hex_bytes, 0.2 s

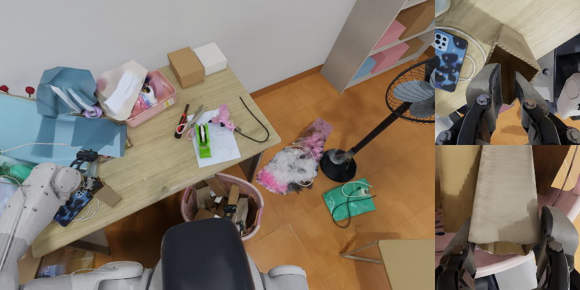R 108 1390 229, 29 90 34, 96 -28 -9, 60. L -477 915 300, 4 97 23, 99 -1 -14, 12. Camera 1874, 0 89 47, 100 0 0

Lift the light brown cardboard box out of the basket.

80A80E7E4800800800904800800800800800800EA4
